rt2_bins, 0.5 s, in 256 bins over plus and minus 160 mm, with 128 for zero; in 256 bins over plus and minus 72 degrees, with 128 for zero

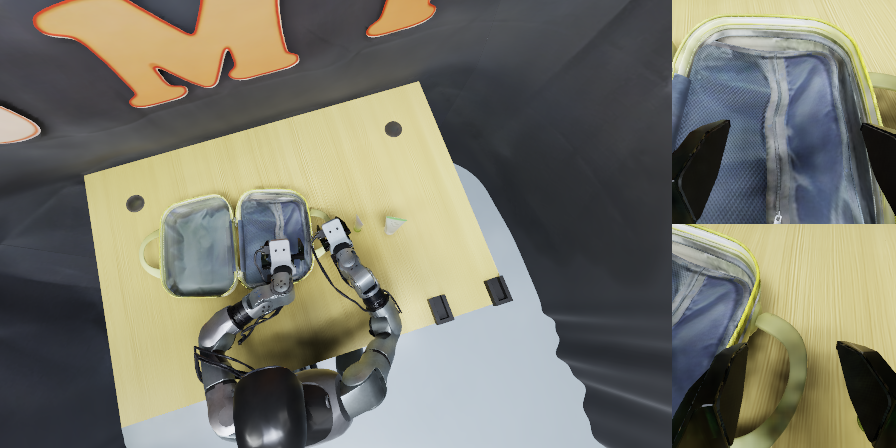R 404 -168 112, 84 14 -53, 17 -99 0, 53. L 379 -32 137, 81 -11 -58, -18 -98 -6, 81. Camera 193 -139 1057, 21 -5 -98, -26 -97 0

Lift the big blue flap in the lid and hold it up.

0 137 123 82 124 161 115 117 138 118 71 136 148 134 0
